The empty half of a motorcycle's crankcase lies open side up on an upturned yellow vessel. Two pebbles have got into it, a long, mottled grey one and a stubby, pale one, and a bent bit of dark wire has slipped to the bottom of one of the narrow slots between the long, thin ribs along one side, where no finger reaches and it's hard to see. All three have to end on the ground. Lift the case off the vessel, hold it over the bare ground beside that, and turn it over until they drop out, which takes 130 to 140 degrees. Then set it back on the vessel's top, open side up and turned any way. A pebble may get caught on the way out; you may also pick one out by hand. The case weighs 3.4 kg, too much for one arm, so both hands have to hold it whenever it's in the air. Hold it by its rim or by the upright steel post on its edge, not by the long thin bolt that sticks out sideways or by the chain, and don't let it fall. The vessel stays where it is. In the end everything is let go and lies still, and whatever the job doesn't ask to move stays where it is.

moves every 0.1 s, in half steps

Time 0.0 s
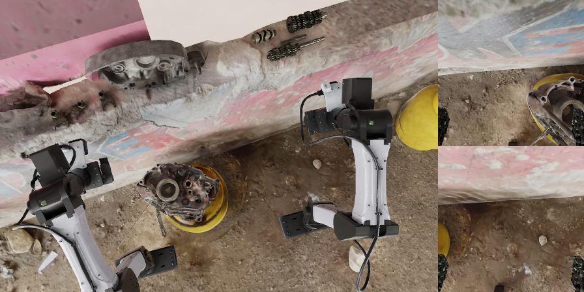C572 R578704342487588545597502524094 L411704299490589545597498526094

R483508495498494499460 L503506497502508501460
R463516492496490499460 L505514495504516499460
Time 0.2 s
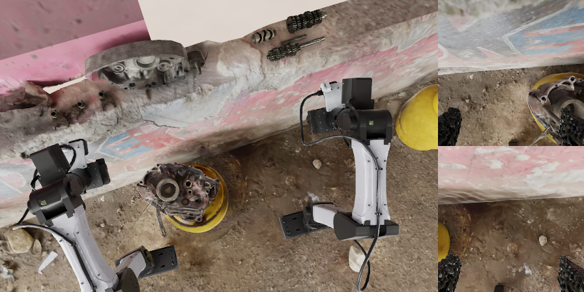C572 R577704342486588545597502526065 L412706299491589544597497525065

R432530483493480496460 L513524491509530498460
R413538478491476495475 L518522488516540500481
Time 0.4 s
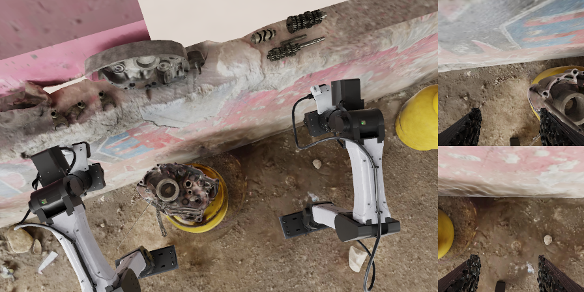C572 R571707340483590540594502534039 L412710298495590543598496520041

R395544473491474495485 L529522485524554503490
R386548470491472493500 L536524489531564502500
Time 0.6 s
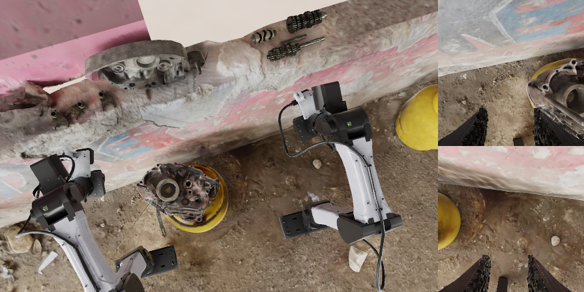C572 R561711337481592535590502544030 L413714295500589546599495510037

R379556466493472494500 L539532492532570503500
R379560466493474494500 L543536495534572503500
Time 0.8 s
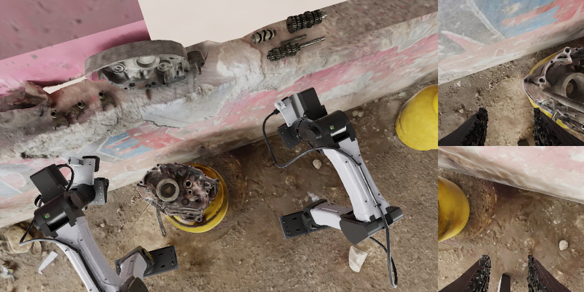C572 R551715333478593530584502555030 L415719293508587549600493496037

R379566466494476492500 L546538498538574504500
R378564468494478492500 L548536499540572505500
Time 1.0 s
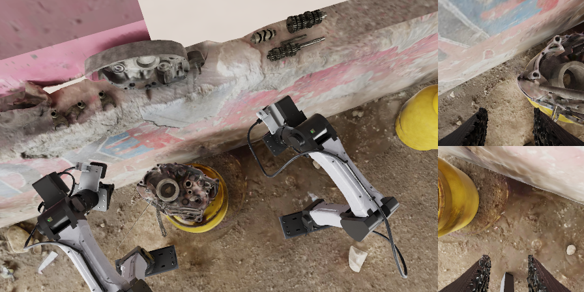C572 R540721329478594524578502563030 L417724292517584551598493480037

R379566464496478493500 L552536500543572503500
R382568461498478493500 L552538498545570504500
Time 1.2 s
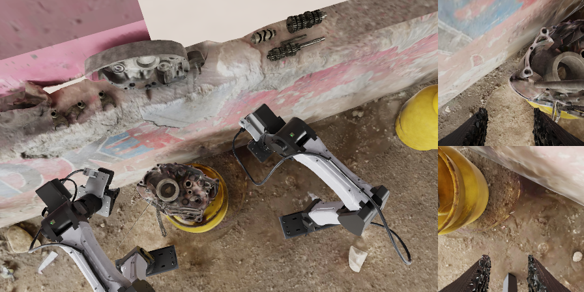C572 R530726325479596520571501570030 L420730291525581553593494465037

R384572455497478495500 L555540497545568504500
R382572453499476496500 L557542497546566505500
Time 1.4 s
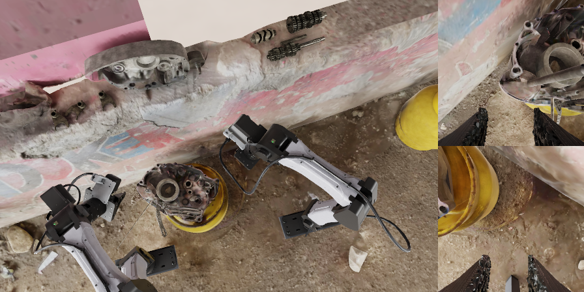C572 R521732321479596516565501576030 L424735290534577554587496451037

R385576452499476496500 L559540498549566503500
R386580448499476496500 L559542496549564501500
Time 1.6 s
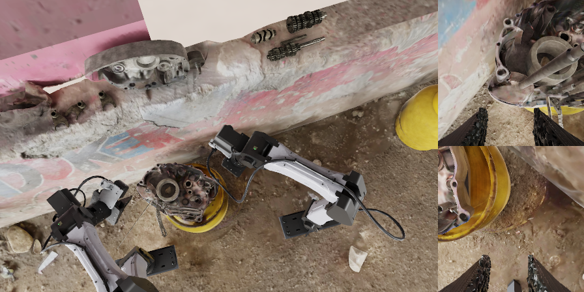C572 R513736317479597514559501580030 L427739289540574554581499441037

R399580453501478496500 L558538501548560501500
R412578459501478496500 L557538505544554500500
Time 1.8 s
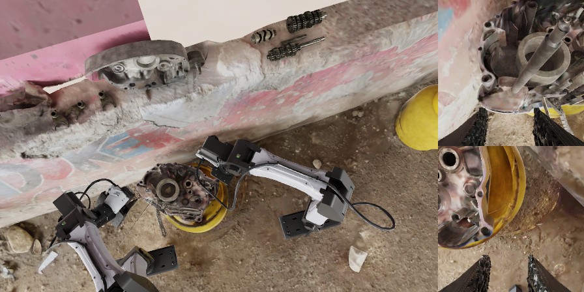C572 R503745311480598510551501586030 L431745288549568554569508428037

R434568476501484498500 L552530514538546498500
R452562487501486498500 L549522520534538497500
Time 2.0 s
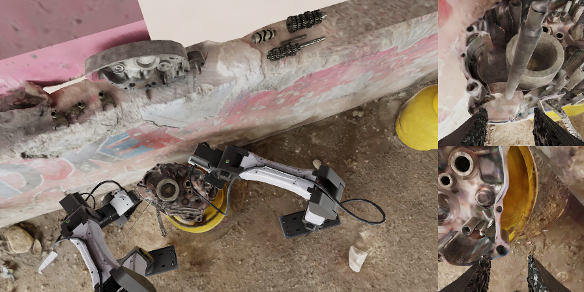C572 R498750309481598509547501588030 L434749289554565553561513422037

R472540494500490500500 L534506518526526497500
R485524494500492500500 L522494512518514495500
